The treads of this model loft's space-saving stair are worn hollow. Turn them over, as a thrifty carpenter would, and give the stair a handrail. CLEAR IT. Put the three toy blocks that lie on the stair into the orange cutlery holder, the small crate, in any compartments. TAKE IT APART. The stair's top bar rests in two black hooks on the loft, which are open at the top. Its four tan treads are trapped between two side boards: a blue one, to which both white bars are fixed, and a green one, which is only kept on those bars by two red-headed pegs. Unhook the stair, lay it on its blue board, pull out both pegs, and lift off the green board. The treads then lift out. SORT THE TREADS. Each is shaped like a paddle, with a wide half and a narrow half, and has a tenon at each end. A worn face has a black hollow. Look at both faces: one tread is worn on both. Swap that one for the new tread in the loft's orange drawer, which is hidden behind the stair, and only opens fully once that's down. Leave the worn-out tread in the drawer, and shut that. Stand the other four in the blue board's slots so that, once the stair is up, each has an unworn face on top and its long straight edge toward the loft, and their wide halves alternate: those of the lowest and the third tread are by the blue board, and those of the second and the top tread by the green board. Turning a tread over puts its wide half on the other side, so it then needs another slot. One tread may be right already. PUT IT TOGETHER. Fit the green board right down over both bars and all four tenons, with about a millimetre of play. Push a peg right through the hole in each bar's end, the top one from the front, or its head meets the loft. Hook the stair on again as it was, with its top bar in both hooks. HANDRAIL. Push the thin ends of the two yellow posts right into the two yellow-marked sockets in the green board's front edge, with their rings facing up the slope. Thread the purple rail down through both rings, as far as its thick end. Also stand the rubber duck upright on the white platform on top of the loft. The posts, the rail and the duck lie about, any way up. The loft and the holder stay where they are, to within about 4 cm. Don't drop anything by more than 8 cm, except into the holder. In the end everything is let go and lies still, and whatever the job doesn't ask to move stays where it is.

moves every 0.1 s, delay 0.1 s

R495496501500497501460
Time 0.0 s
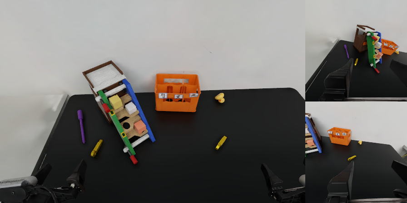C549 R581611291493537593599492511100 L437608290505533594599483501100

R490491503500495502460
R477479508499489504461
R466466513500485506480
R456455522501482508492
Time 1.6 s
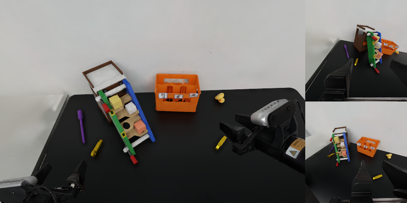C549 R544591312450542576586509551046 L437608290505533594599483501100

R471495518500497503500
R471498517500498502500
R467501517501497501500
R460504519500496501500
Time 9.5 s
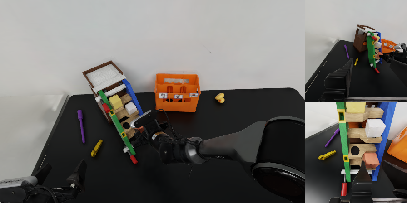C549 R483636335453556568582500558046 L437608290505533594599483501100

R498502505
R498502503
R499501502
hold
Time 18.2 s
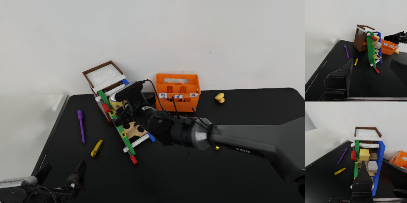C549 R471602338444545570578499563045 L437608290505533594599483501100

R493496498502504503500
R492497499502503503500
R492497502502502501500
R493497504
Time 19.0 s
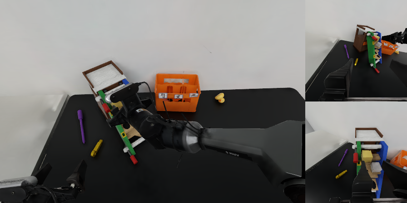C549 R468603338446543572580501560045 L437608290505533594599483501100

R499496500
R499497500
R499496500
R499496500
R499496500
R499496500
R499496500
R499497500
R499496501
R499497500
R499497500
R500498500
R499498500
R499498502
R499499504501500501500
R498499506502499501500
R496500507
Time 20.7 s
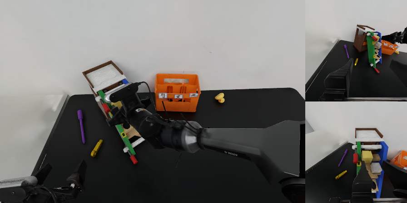C549 R468603339446543572580501560045 L437608290505533594599483501100

R496499509
R496499508501498500500
R497499507
R498499504
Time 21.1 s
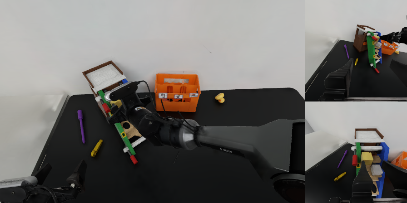C549 R467604341445542572580501560045 L437608290505533594599483501100

R498499502
R498499501
R498498501
R499498501
R499497500
R499498500
R499498500
R499498500
R499498500
R499498500
R499498500
R499498500
R498499502
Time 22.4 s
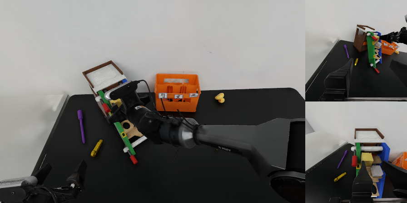C549 R467604342445542572580501560045 L437608290505533594599483501100

R497500504501498500500
R494502508
R493503509
R493504508
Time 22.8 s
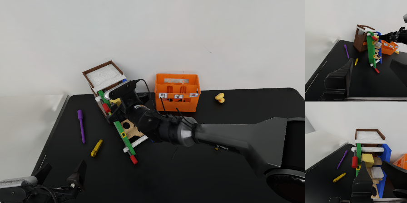C549 R465604343444541572579500562045 L437608290505533594599483501100

R494504507
R495503507
R495503507
R497502505
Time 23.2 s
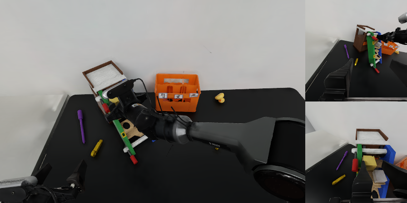C549 R463606345443541571578500562045 L437608290505533594599483501100

R498502504
R498502504
R498501503
R499501502
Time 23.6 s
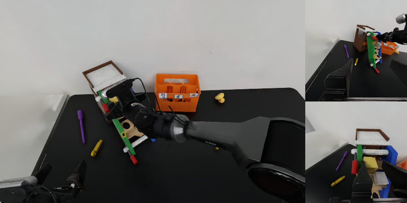C549 R462606347443541571578499562045 L437608290505533594599483501100

hold
hold
R500500501499500501495
R500500501499500501495
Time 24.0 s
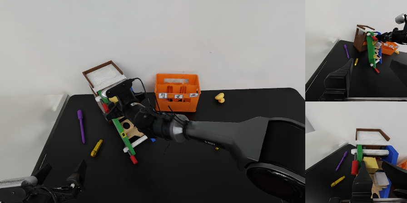C549 R462606347443541571578499562044 L437608290505533594599483501100

R500500501499500501490
R500500500499501501490
R500499500499501501490
R500499500499501501490
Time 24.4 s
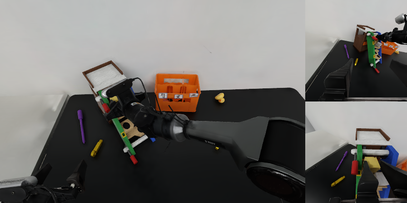C549 R462607347443541571578500562032 L437608290505533594599483501100

R500500500500500500490
R500500500500500500495
R500500500500500500495
R502497498500500500495
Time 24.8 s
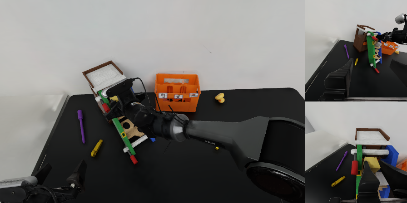C549 R462607347443541571578501562031 L437608290505533594599483501100

R503495496500501500505
R510489490
R516483483
R529481489500504500500
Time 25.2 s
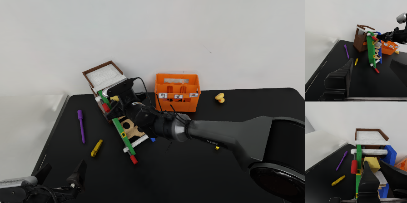C549 R464605346443542571578500562031 L437608290505533594599483501100

R537481497501507499500
R529488500501506499500
R531494510501508499500
R536498518502509499500
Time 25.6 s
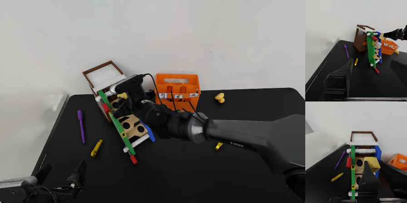C549 R472600344446541573581500559031 L437608290505533594599483501100

R542499523502511499500
R543500526501512499500
R542501527500513499500
R540504528500513499500
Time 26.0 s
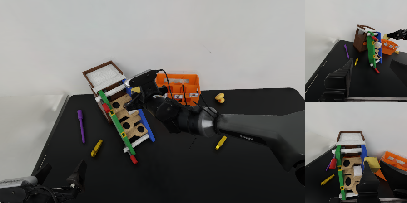C549 R483600351455542579586498551031 L437608290505533594599483501100

R540507527499513500500
R541510527498513500500
R541514527496513500500
R529513518496510499500
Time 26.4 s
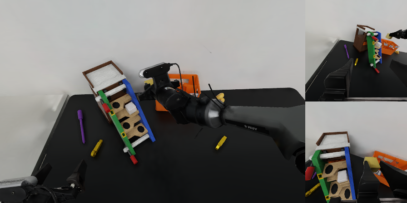C549 R495601361465542584592498540031 L437608290505533594599483501100

R529514517496510499500
R531512519497511500500
R537511524498513500500
R529507519499510500500
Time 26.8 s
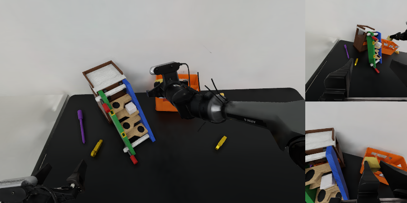C549 R504606367473546585595500530031 L437608290505533594599483501100

R529509517498510500500
R528510515498509500500
R529511516498509500500
R525509513499508500500
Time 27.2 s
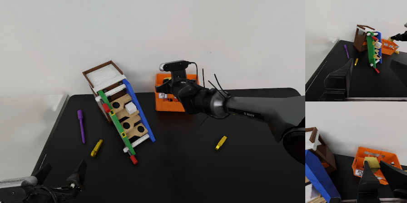C549 R513609372482548586598501521031 L437608290505533594599483501100

R518510509499507500500
R513512506500505500500
R510512505500504501500
R509511505500504501500
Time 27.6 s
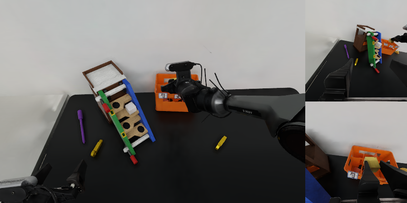C549 R518613375486550586599501515031 L437608290505533594599483501100

R509510503500503500500
R507508502
R506508501
R505509500
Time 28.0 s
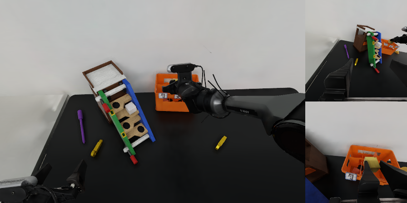C549 R519615377487550586599502513031 L437608290505533594599483501100

R505511500
R506510499
R506508499
R506505499
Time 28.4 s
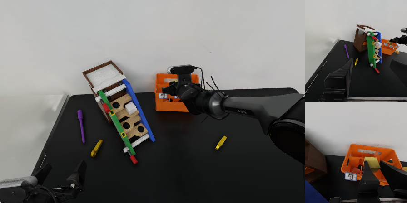C549 R519617377487550586599503514031 L437608290505533594599483501100

R506504499
R506503499
R506503499
R506504499500502498500
R506504499
R505504499
R505503499
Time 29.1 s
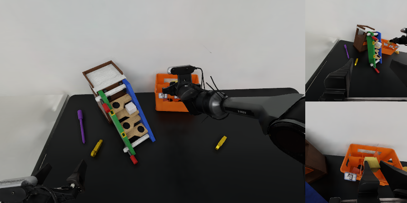C549 R519618377487549586599502513031 L437608290505533594599483501100

R505503499
R505503499
R505503499
R505503499
R504503499
R505503499
R504503499
R503503498
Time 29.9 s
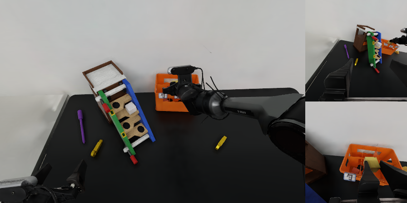C549 R520618377488549586599502513031 L437608290505533594599483501100

R503503498
R503503499
R503503498
R503503498500501499515
R503503498500501499515
R503503498500501499509
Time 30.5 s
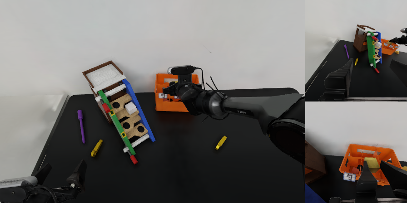C549 R520618377488549586599502513040 L437608290505533594599483501100

R502503499
R502502499
R502502498
R501496495
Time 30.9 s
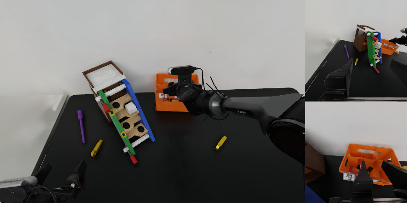C549 R520618377489549586599502512044 L437608290505533594599483501100

R501490492
R491484483501497499500
R483477476502494499500
R481481478502494500500
R476487476502492500500
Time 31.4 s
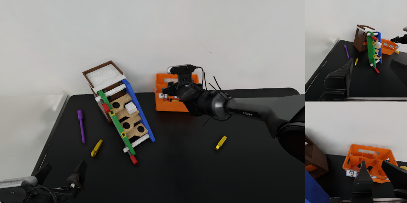C549 R518613373486549586599501515044 L437608290505533594599483501100

R472493473503490500500
R467495469503488499500
R463494466503486500500
R463494465504486501500
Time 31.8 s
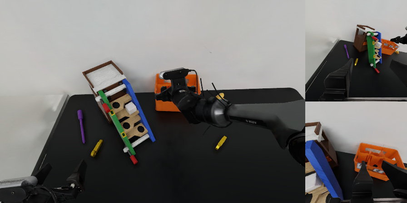C549 R509612365477547585597500526044 L437608290505533594599483501100

R464494465503486501500
R475496475502490501500
R476496474502490501500
R474497469502489501500
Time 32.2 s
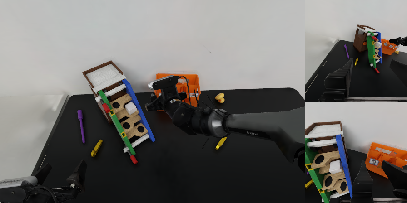C549 R499611356466544583592499538044 L437608290504533594599483501100

R471497464502487501500
R477497471501490501500
R479497473501490501500
R480498474501490501500
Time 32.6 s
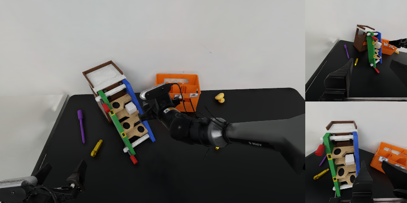C549 R492610347457543579587499548044 L437608290505533594599483501100

R480499474501490501500
R481499475501491501500
R486499481500494501500
R488500487500495501500
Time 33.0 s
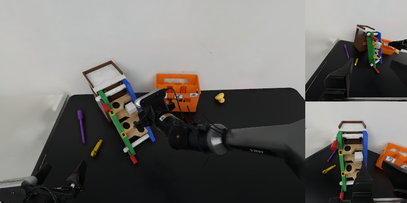C549 R487611340450542575583500556044 L437608290505533594599483501100

R488501492500496501500
R488502494500496501500
R487503494500496500500
R487502495500496500500
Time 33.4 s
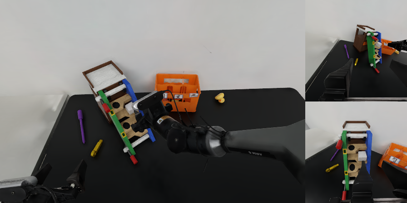C549 R484611339447542574581500558044 L437608290505533594599483501100

R488501498500497501500
R489501501
R490501502
R493501501
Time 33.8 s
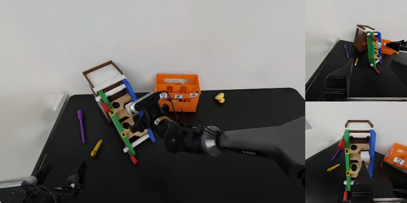C549 R482612339446542573580500560044 L437608290504533594599483501100

R495500499
R495499498
R496499498
R496498498
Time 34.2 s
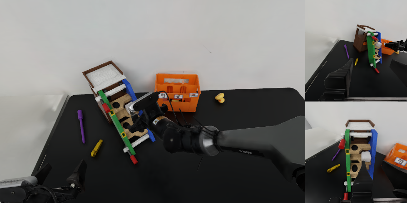C549 R481613339445542572580500560044 L437608290504533594599483501100

R496498498
R496498498
R496498498
R496498498
R497499499
R498499499
R497499499
R497499499
R497499498
R498499498
R498500499
R498500499
R498500499
R498499498
R497500499
R496502501
R494503502
R493504503
R493504503501498500500
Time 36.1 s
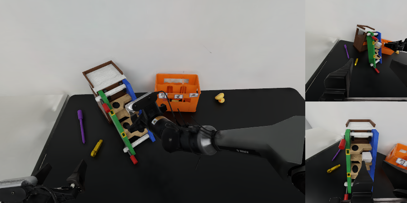C549 R480613340445542572580501560044 L437608290504533594599483501100

R493503502
R494503502
R497501502
R498500502
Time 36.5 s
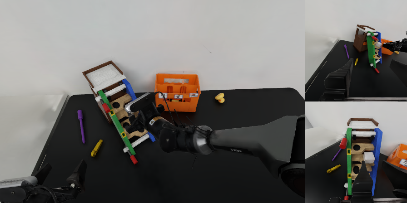C549 R478615340444542572579500562044 L437608290504533594599483501100

R499499501
R499499501
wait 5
R499500503
R498501505
R496503508
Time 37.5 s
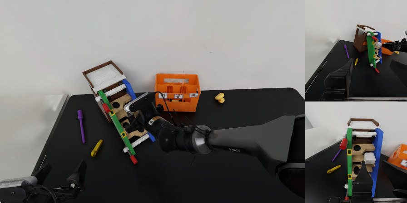C549 R477615341444541572579500562044 L437608290504533594599483501100

R495504509499501500500
R496505509
R496504508
R497504507
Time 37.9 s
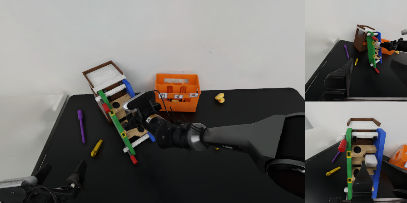C549 R475616343443541571579501562044 L437608290504533594599483501100

R497504507
R499503505
R499503505
R500503505
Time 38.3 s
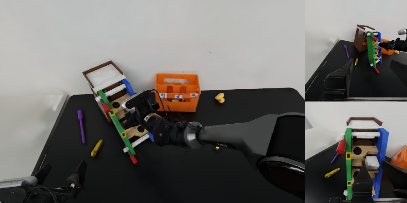C549 R474617345443541571579501562044 L437608290504533594599483501100

R500502504
R501502502
R501501501
hold
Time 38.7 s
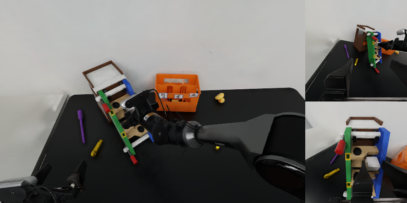C549 R473618346444541571579501562044 L437608290504533594599483501100

R502501501
R502501501
hold
hold
R502501501
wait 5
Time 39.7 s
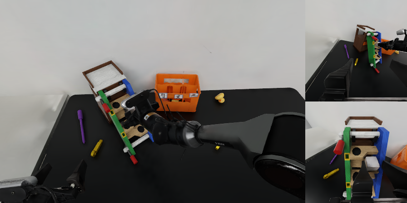C549 R474618346444542572579501561044 L437608290504533594599483501100

R500500500500500500495
R500500500500500500495
R500500500500500500490
R500500500500500500490
R500500500500500500490
